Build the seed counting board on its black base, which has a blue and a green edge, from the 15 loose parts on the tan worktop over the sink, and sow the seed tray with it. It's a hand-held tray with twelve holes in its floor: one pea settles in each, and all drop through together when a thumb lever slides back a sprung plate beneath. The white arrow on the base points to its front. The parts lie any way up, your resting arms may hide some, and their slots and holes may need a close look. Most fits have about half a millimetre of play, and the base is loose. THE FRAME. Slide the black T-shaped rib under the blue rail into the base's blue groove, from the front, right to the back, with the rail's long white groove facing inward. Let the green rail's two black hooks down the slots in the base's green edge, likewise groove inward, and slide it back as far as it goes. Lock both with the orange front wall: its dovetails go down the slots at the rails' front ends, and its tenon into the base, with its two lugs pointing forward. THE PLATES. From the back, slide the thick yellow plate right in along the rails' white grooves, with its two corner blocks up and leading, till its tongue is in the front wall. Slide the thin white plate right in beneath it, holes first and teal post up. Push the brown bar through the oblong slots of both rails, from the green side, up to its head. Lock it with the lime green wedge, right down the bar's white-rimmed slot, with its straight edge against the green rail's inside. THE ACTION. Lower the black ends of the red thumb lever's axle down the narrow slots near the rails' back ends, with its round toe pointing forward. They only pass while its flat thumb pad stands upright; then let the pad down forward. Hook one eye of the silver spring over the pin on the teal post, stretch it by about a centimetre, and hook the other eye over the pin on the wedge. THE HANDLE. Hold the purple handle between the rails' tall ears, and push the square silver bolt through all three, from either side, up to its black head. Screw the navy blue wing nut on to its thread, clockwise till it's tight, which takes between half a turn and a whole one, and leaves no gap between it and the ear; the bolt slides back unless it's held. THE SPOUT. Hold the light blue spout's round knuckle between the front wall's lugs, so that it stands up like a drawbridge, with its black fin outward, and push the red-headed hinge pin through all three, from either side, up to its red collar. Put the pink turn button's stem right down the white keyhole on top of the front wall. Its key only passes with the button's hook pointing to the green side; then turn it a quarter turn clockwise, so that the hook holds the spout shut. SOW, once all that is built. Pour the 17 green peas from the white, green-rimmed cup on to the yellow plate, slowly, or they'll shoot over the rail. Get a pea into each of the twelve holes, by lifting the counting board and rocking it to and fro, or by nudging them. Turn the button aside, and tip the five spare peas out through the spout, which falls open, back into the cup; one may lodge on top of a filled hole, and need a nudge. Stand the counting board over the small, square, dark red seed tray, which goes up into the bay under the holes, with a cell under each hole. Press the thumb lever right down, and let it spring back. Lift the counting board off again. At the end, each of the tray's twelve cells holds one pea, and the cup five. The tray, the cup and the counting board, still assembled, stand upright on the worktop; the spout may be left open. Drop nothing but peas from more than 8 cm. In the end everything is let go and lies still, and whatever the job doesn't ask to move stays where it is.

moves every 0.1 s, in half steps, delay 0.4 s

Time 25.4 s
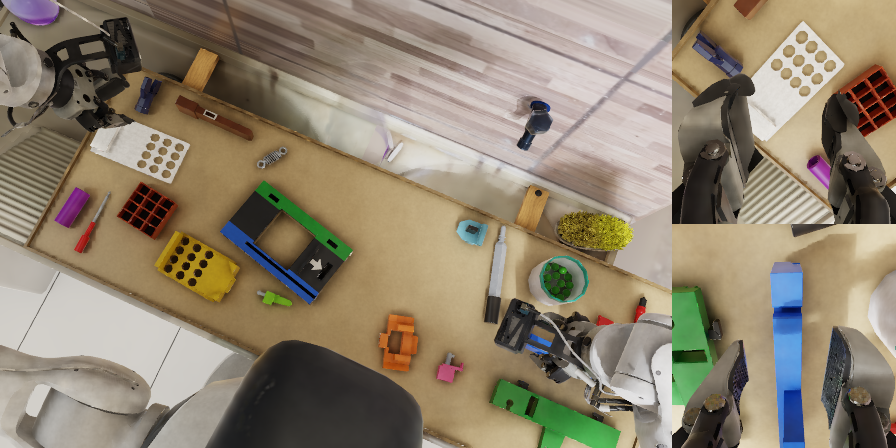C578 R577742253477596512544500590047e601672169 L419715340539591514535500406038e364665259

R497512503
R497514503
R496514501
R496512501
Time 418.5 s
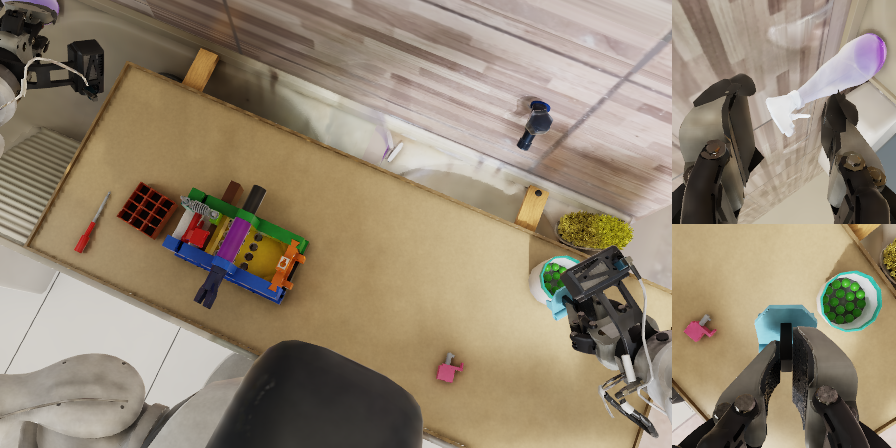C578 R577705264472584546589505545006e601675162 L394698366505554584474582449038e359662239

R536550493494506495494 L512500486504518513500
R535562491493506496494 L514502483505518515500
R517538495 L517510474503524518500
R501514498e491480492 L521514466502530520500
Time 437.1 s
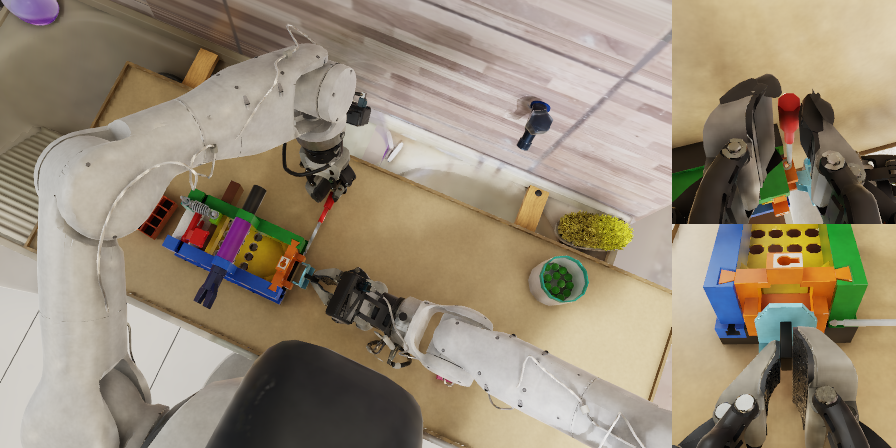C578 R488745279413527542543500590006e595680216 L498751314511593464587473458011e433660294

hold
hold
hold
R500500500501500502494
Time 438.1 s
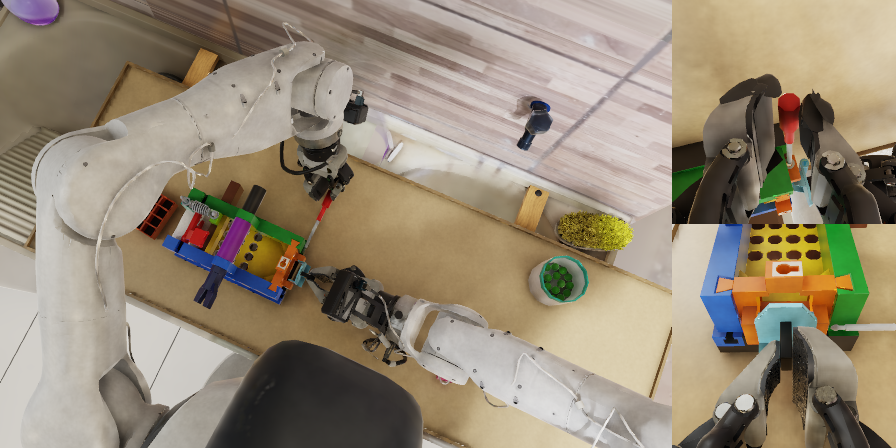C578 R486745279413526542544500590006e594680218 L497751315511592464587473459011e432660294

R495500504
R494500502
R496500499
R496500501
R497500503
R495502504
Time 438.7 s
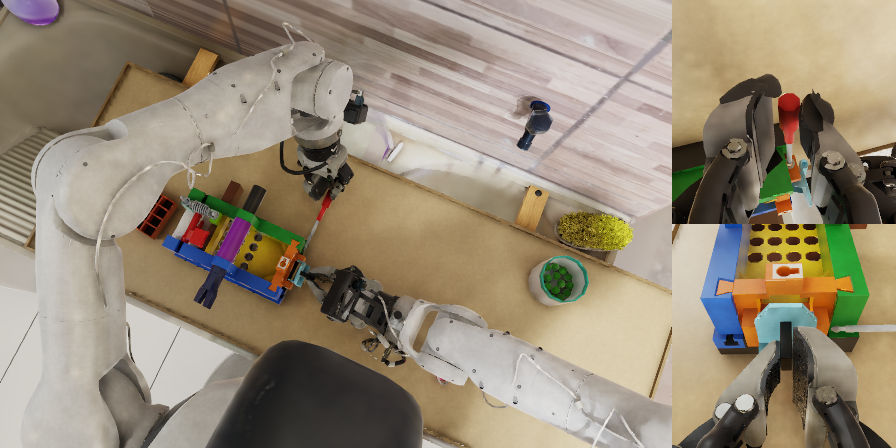C578 R486745280413525542544500590006e594680218 L497751315511593464587473459011e432660294

R490502503
R489502504
R489502505
R491504505
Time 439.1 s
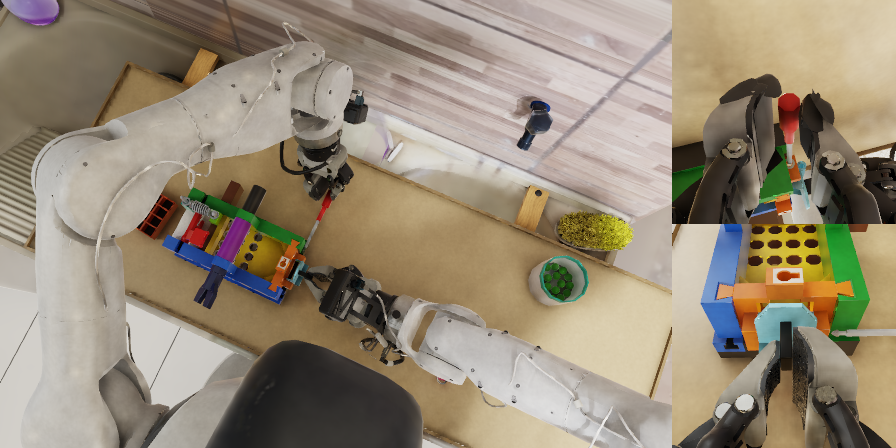C578 R485745280413525542544500590006e594680219 L497750315511593464587473459011e432660294

R491504505
R493502504
hold
hold
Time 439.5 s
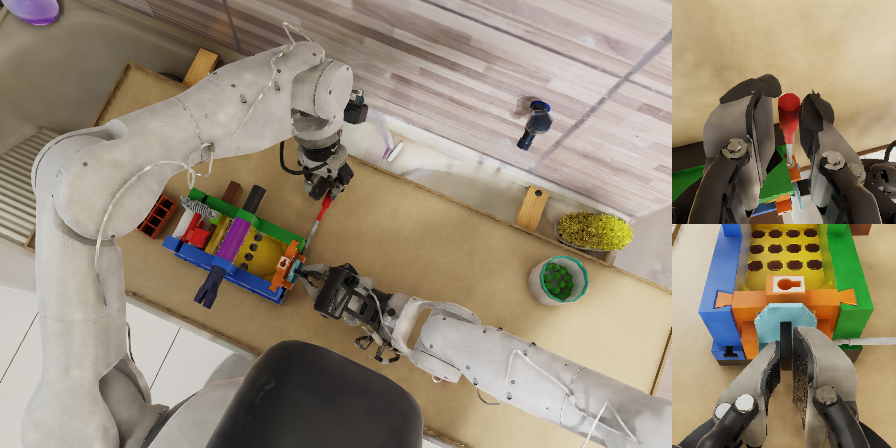C578 R483745281413525542544500590006e593681220 L497750315511593464587473459011e432660294

hold
hold
hold
hold
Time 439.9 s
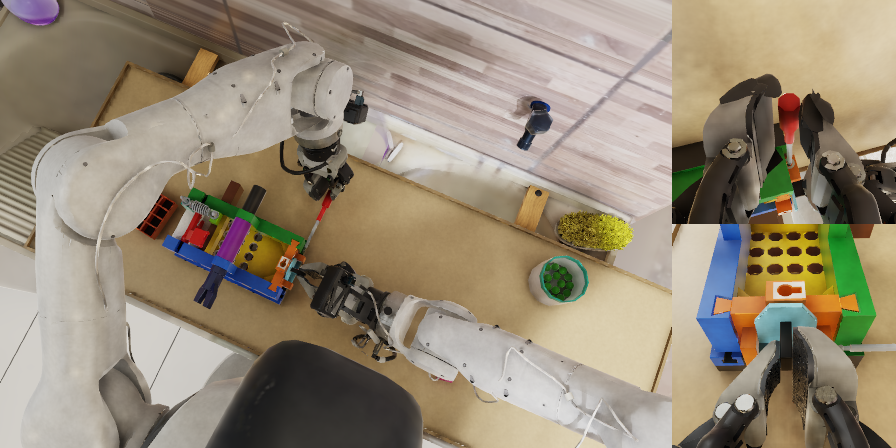C578 R482745281413525542544500590006e592681221 L497750315511593464587473459011e432660294

R500502500502500501494
hold
hold
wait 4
R501500498
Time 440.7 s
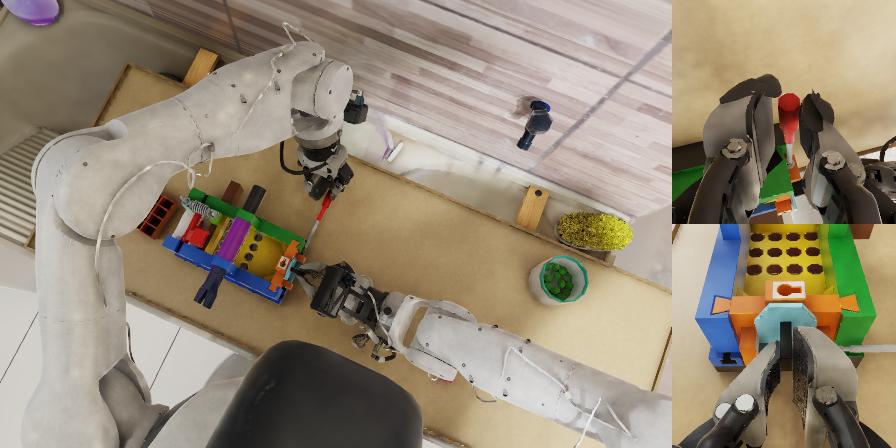C578 R482745281413525543544499590006e592682222 L497750315511593464587473459011e432660294

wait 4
L504500499
L508500498499500502490
L508500498
L501502496
L493504496
L491504497
L491502499
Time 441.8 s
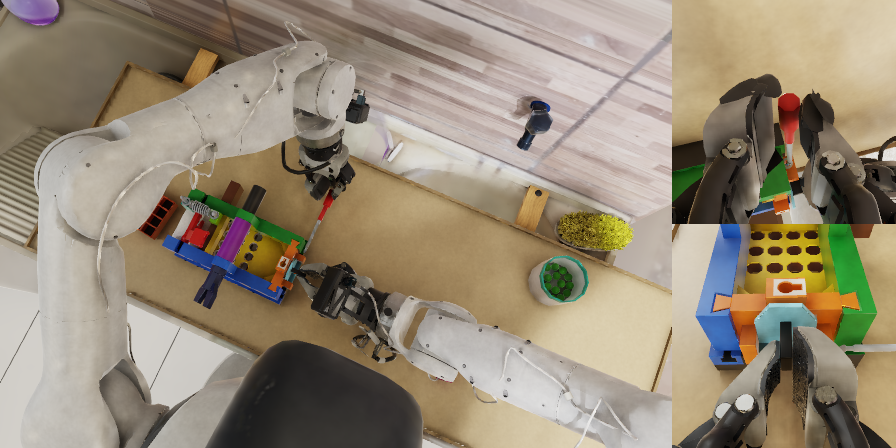C578 R483745281413524543544499590006e592682221 L497750315511593464588474459011e433660294

L496500499
hold
hold
hold
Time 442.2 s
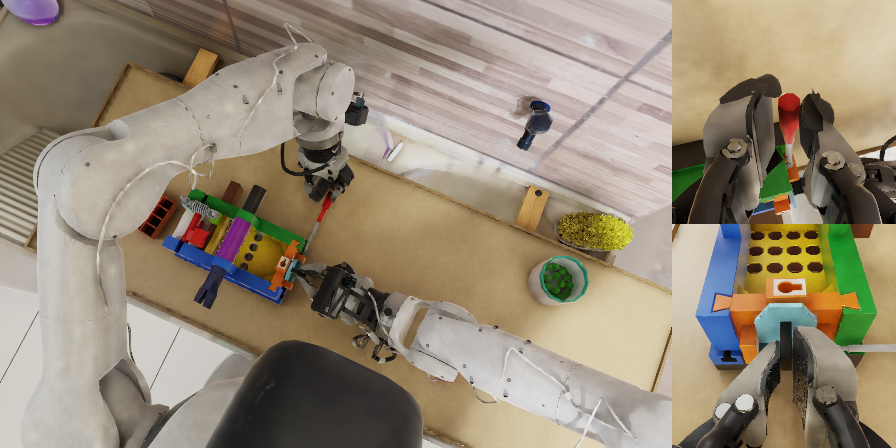C578 R483745281413524543544499590006e592682221 L497751314510592463588474459011e432660294

hold
L498502501
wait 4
L499500496
L498500492
L497500490
L497500490
L495498491
L495500489
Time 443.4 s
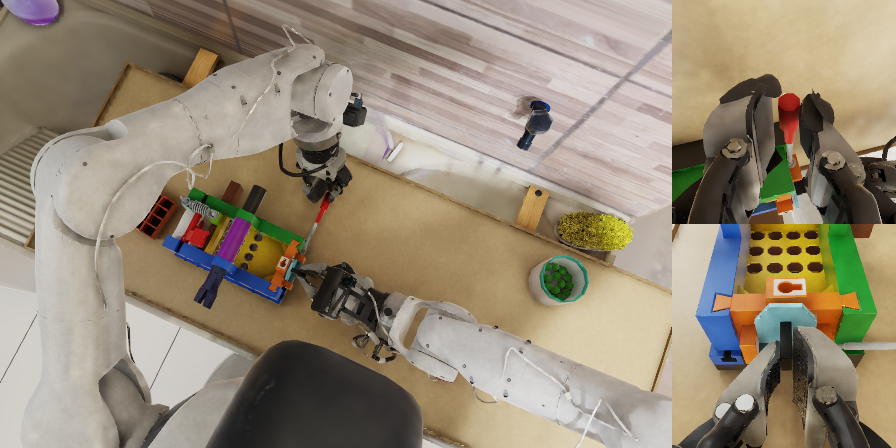C578 R483745281413524543544499590006e592682221 L496751314510592463588474459011e432660294

L495500491
L495500489
L496500489
L496500489
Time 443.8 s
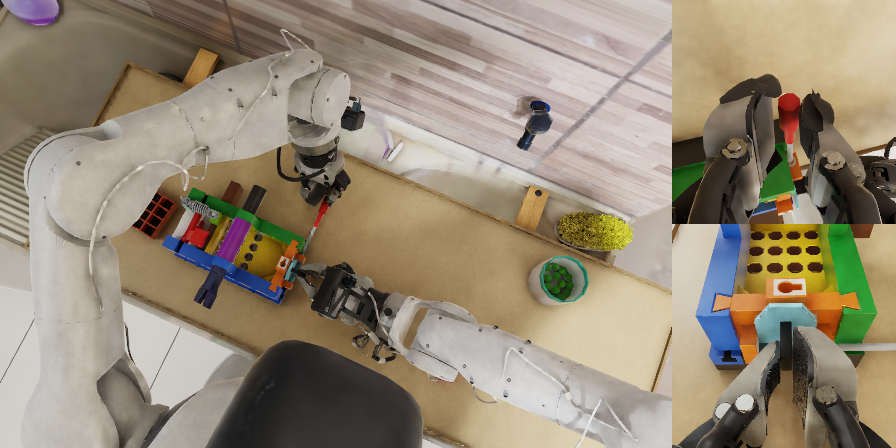C578 R483745281413524543544499590006e592682221 L495751312511593464587474459011e430659294

L496500487
L494500487
L493500485
L495500489
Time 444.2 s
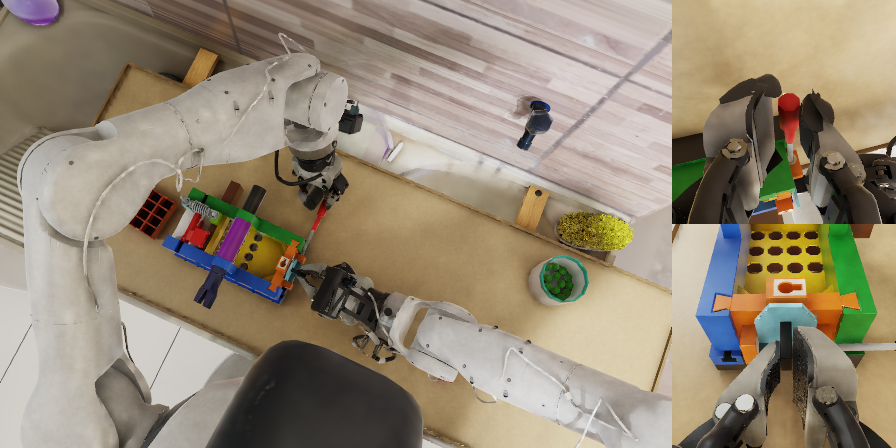C578 R483745281413524543544499590006e592682221 L495751311511593464588474459011e429658293

L495500489e500488492
L494500487e500488492
L498500492
hold
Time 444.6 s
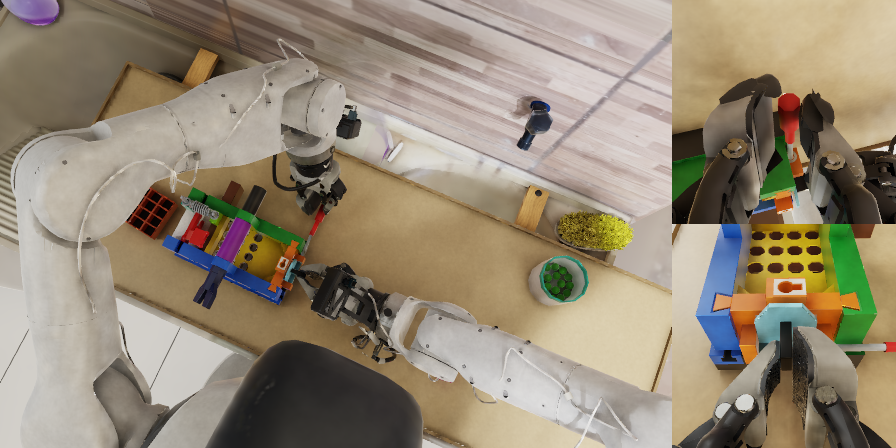C578 R482745281413524543544499590006e592682221 L494751309511593464587474459011e428657293

hold
hold
L497500490
L493500485
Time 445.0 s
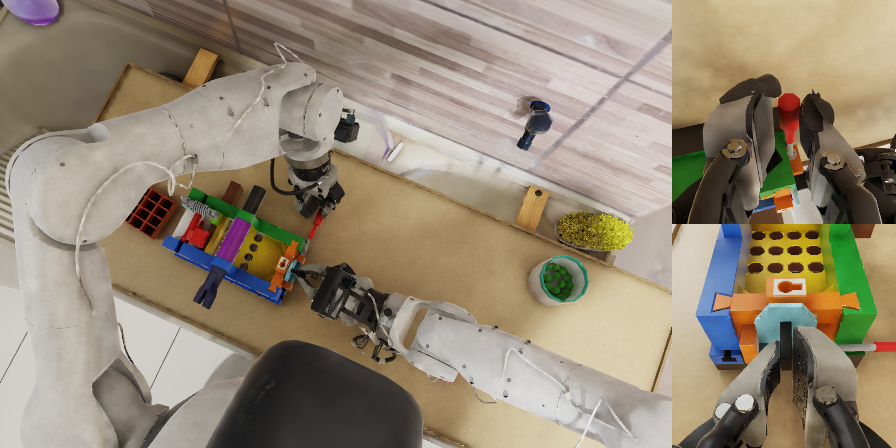C578 R482745281413524543544499590006e592682221 L493751307511592463588474459011e427655292

L492500481498502499490
L492500480
L491500478
L489500478
L492500481
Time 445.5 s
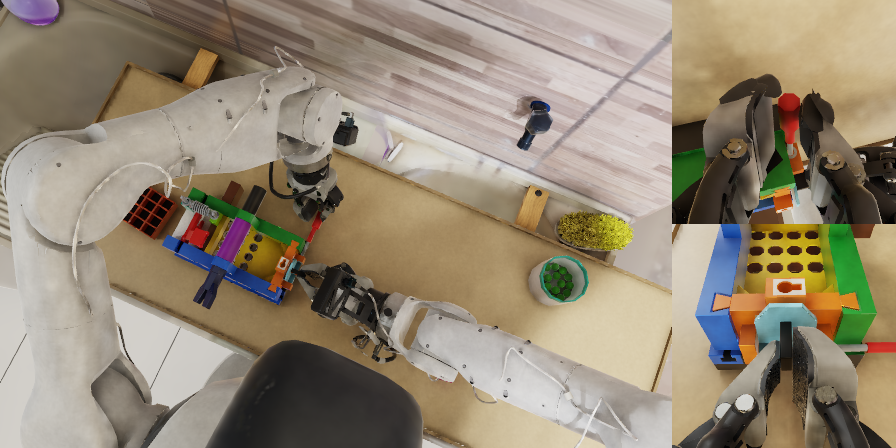C578 R482745281413524543544499590006e592682221 L492751306510593464587474459011e427655292

L493500483
L493500485
L493500485
L493502483
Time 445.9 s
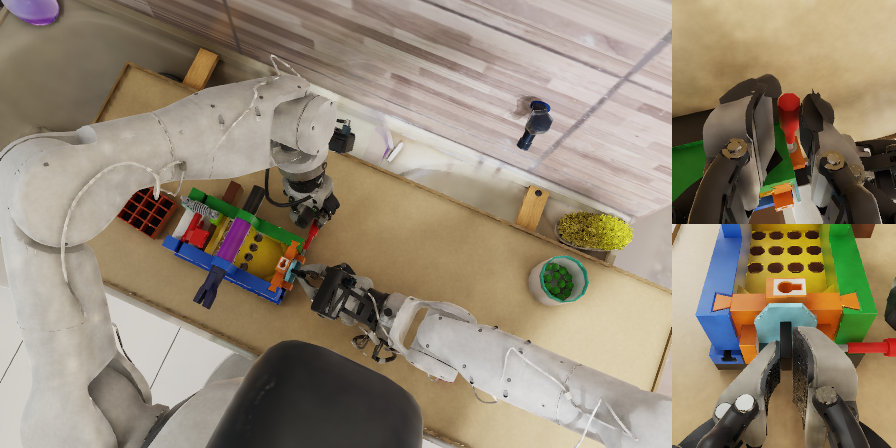C578 R482745281413524543544499590006e592682221 L491751302511592463587473459011e424654291

L494500487
L494500487
L495502491
L495502491
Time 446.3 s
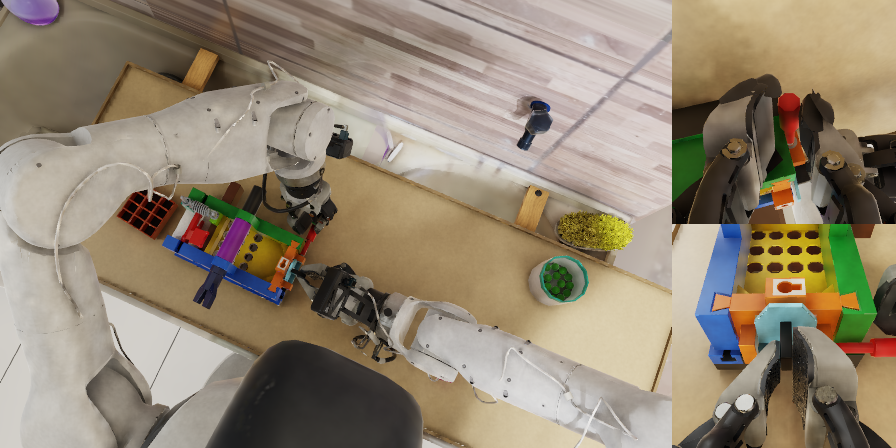C578 R482745281413525543544499590006e592682221 L490751300511592463587473459011e423653291

L496502493
L496502493
L495502491
L495502491
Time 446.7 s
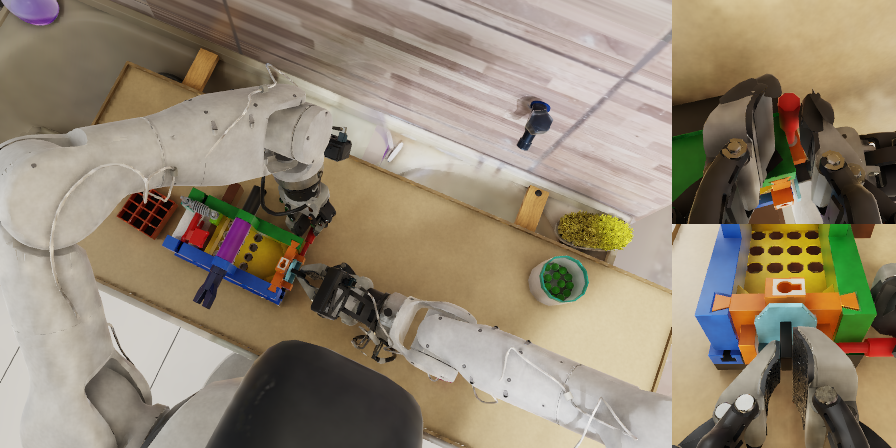C578 R482745281413524543544499590006e592682221 L490751300511593464587473459011e422652290

L498502492
L498502492
L496502493
L496502493
L498502492
L498502492
L496502493
R501500502500500500516 L496502493498500501516
R501500502500500500516 L498502492498500501516
R500500500498498501512 L498502494498500501512
R496500495
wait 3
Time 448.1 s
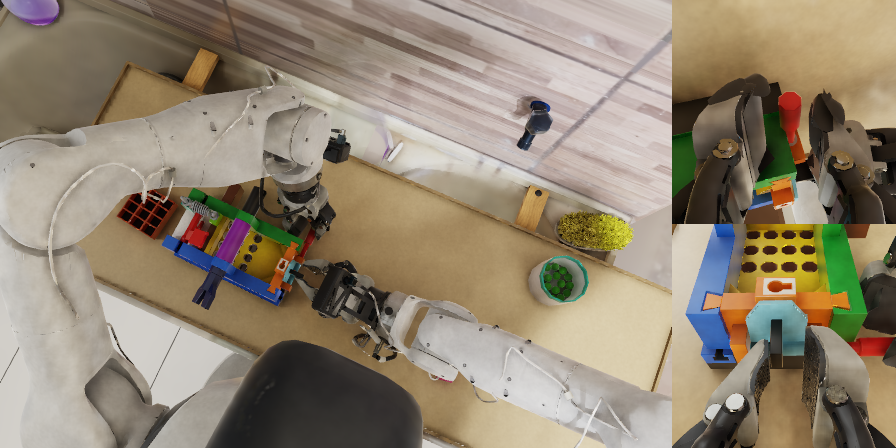C578 R483745281413525543544499590020e592682221 L489751299511592463587473459024e422652290

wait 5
R526492488 L497472511
R553484475 L494444523
R541490485 L499456525
R540498513498512492534 L507454523514502491500
R551504528495522485534 L508438520522504485500
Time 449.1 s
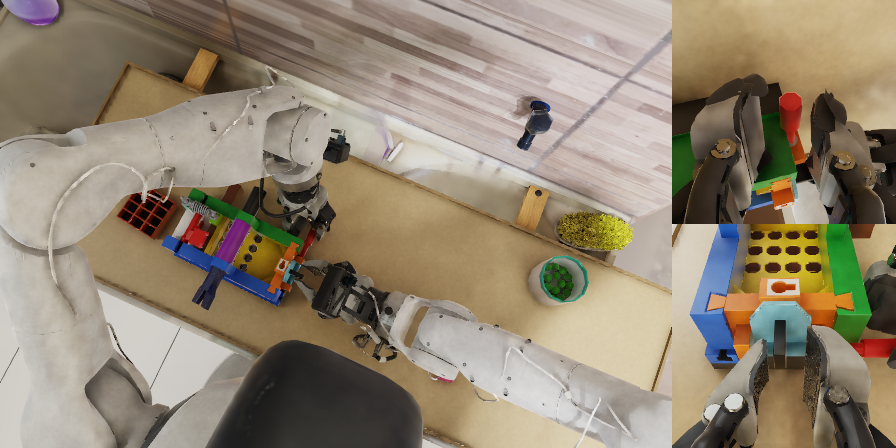C578 R483745280412525541543500590021e593681221 L489750298511592462587473459025e421652290

R549500529498520486521 L513438521520504483500
R548502527494520487505 L513440515522506483500
R557508537491526484500 L515438514529508479500
R539502526495516489500 L514452510520506483500
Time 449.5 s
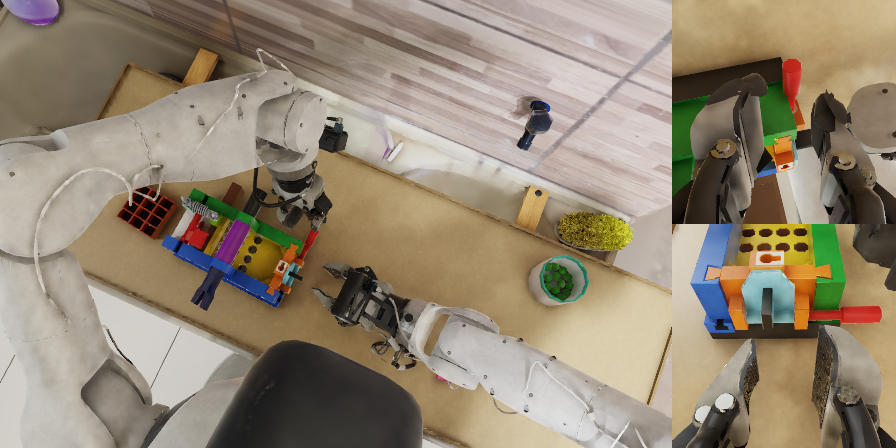C578 R492744280416529546548500588042e596678213 L488741301512593465586473457025e419649287

R540502521494518487500 L513452509520506483500
R559508528488526483500 L516444512529506479500
R566506526486528483500 L519430513532508475500
R568504523486530483500 L517432509532508475500
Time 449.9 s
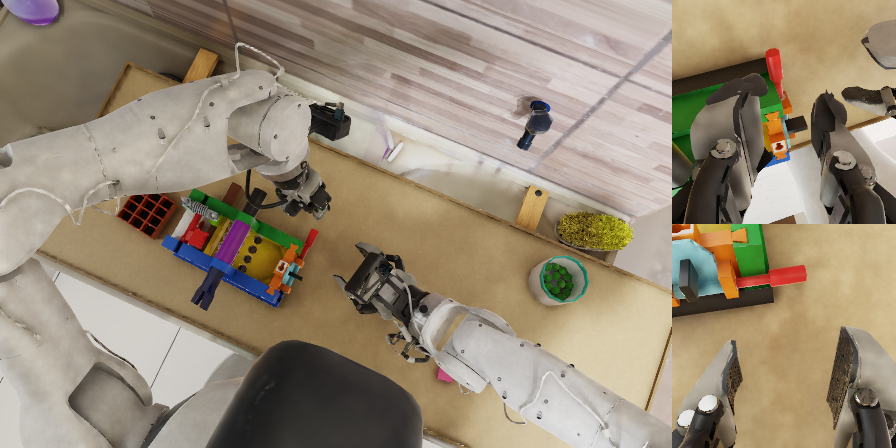C578 R502745286427539556560498580054e597674208 L490730303522595478581469449025e410643281

R567504513485530484500 L520432511532508474500
R565504507483528486500e504488478 L519432509530510474500
R563502501481528487500e504490478 L517434509532508475500
R562500498482528489500 L517434507532508475500
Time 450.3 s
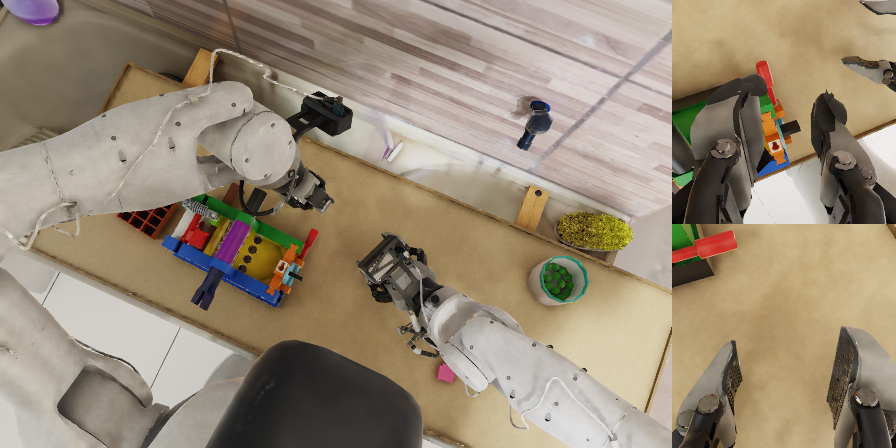C578 R514747291444553564574497567054e597670205 L493720305535594494574469440025e401641276

R557498489482528489500 L518434505530510476500
R557500482480528489500 L518434505530508474500
R551498474479526492500 L511458503518504484500
R549498470479526494500 L504480501506502494500
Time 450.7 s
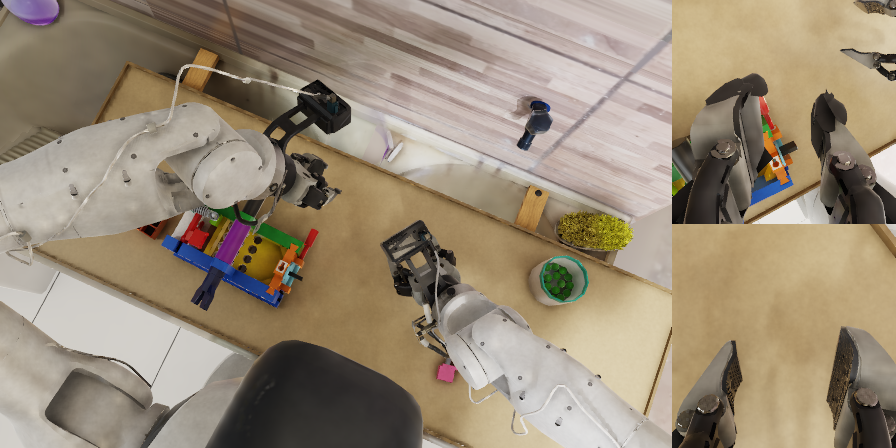C578 R527749292464567565586497551054e597667201 L496708307550586511565471429025e391642271

R543496464477526494500 L503490503
R542498460475528495500 L504490505
R534494454475526495500 L504490505
R528494449476524497500 L504492505
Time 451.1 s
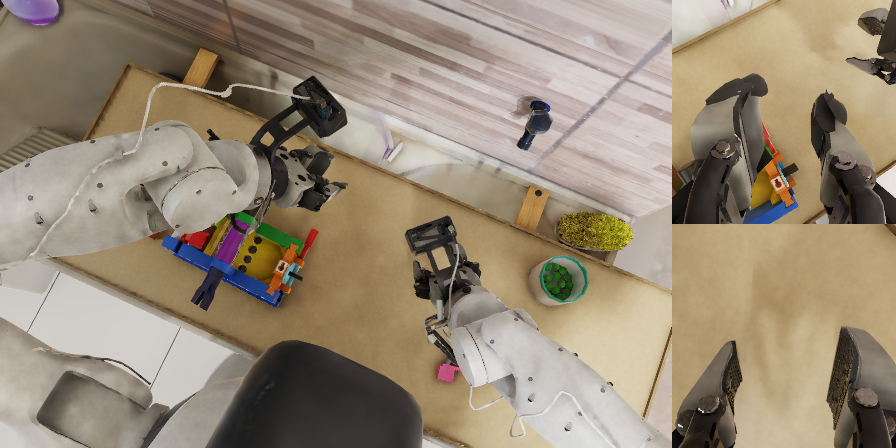C578 R539749287482579558595498532054e596663198 L498699307561577520558474423025e385644268

R523492447477524499500 L503492503
R520492442475526499500 L501496502
R512490438475524499500
R506490438475524501500
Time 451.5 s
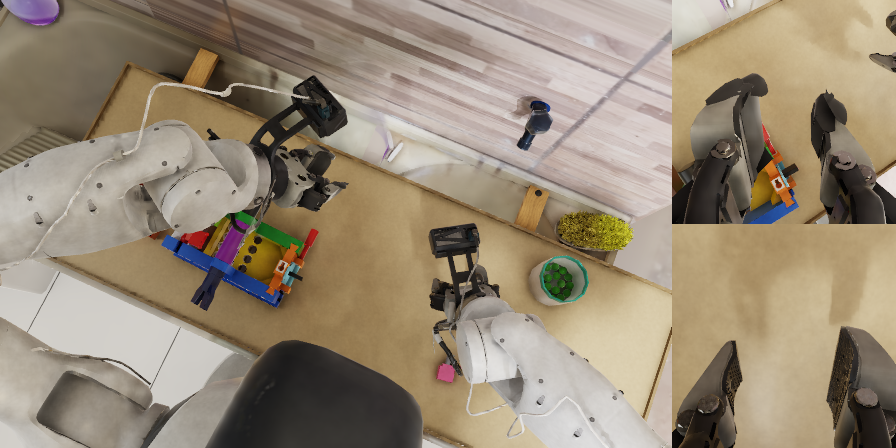C578 R547749277495590544599499513054e595660195 L499699307561576520558474423025e385644268

R501490441476522503500
R497490449480516502500
R496492459484514503500
R497496478492508500500e481474493
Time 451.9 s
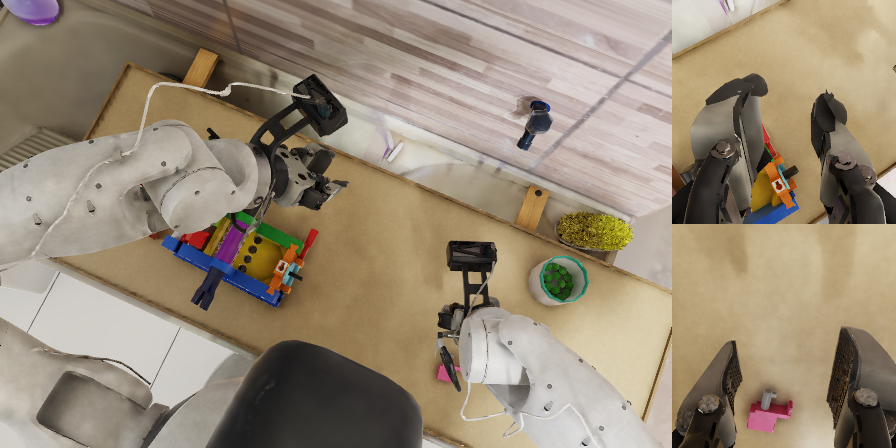C578 R550748264501597526600500495054e594657191 L499698307562576521558475422025e385644267

R497498484494506502500e478472496
R500500479492506500500
R498502480492506500500
R499504482492506500500
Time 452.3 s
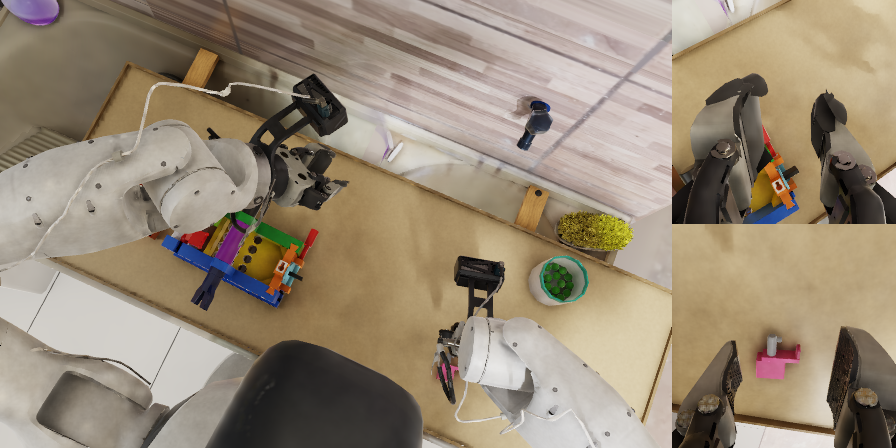C578 R549746254501599512599501483054e592655190 L499698308562576521558475422025e385644267

R497502484494504502500e480478498
R498502488496504501500e476472497
R505500490497504497500
R501502489496504499500
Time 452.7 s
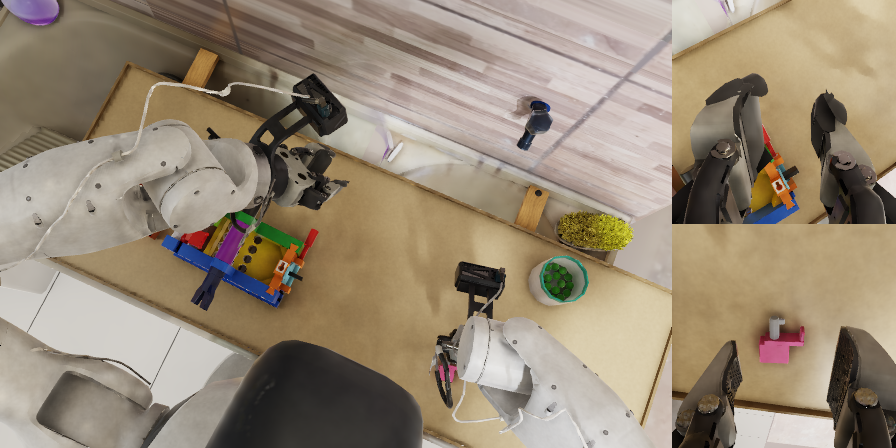C578 R548746251500600506598501479054e590651189 L499698308562576521558475422025e385644267

R498502488496504501500
R499502490496504501500e479480500
R500502494e479478500
R506500500
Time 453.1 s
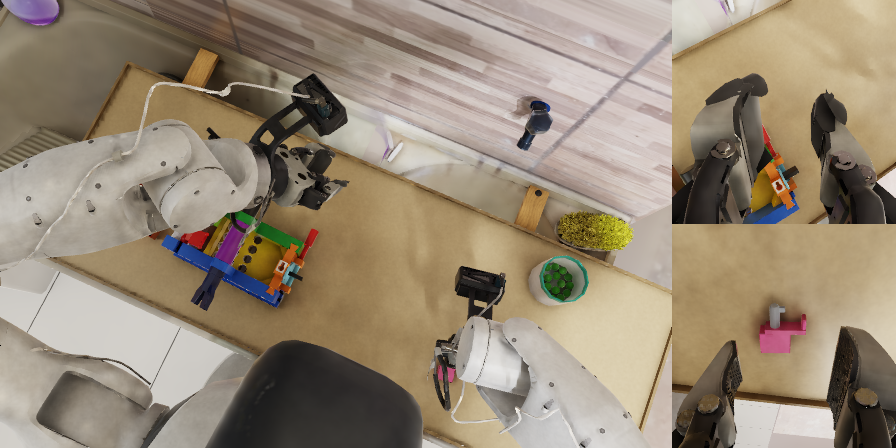C578 R547746248500600503597501476054e587648189 L499698308562576521558475422025e385644267

hold
hold
hold
R502518499
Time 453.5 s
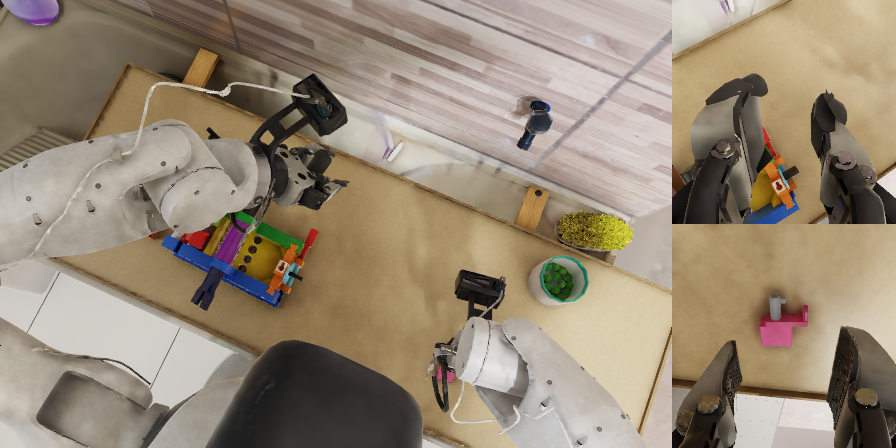C578 R547747247499600501597501474054e584645189 L499698308562576521558475422025e385644267

R502532499
R500536494498498499500
R501530496e488492522
R501518496e481486514
R503514495
R499514498
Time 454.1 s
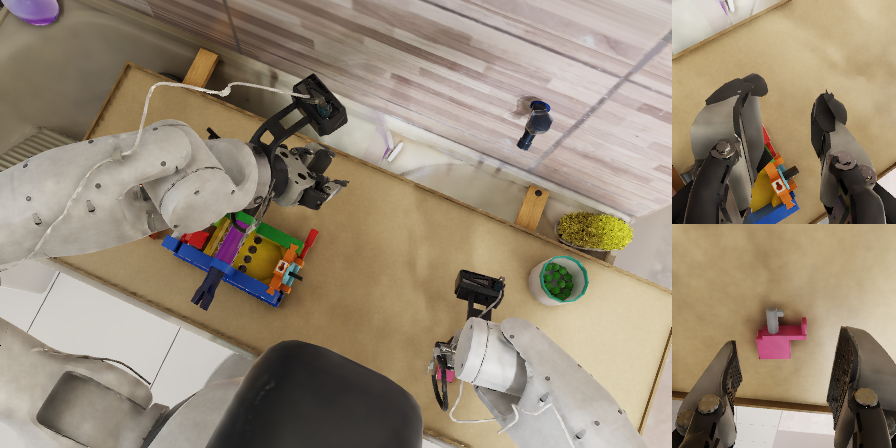C578 R547750247499600502597501474054e585646191 L499698308562576521558475422025e385644267

R499516496
R499516496
R499514496e489492512
R499512496e485490511
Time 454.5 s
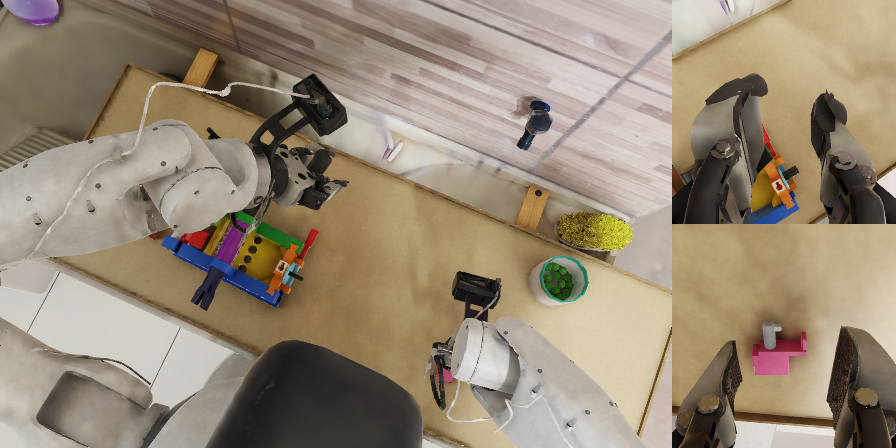C578 R547754247500600502597500475054e583645194 L499698308562576521558475422025e385644267

R503510497
R501508498
R499504498
R499502498500500500460
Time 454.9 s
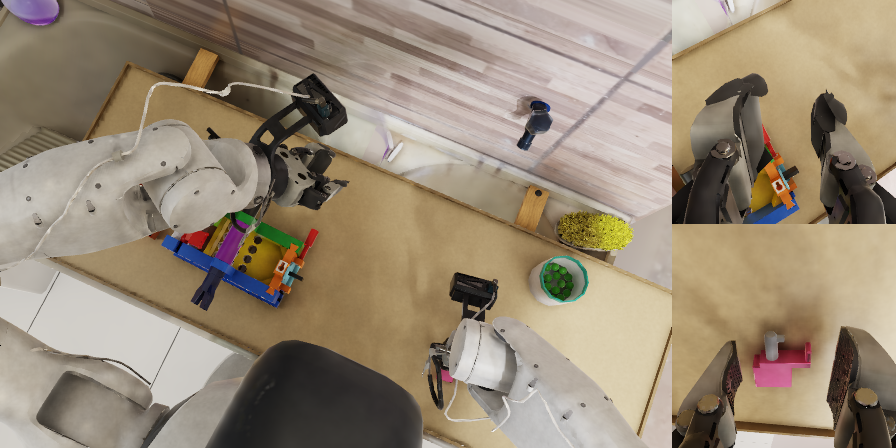C578 R547757247500600501597501475054e582645196 L499698308562576521558475422025e385644267

R499502498500500500460
R499502496498500501460
R499500498498500501474
R499500498500500500474
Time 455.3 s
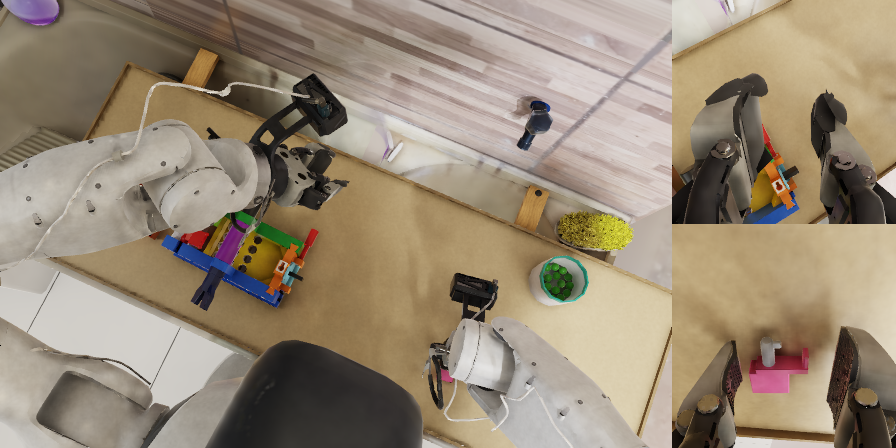C578 R547758247500600501597500475048e582645197 L499698308562576521558475422025e385644267

R500500500500500500474
hold
hold
hold
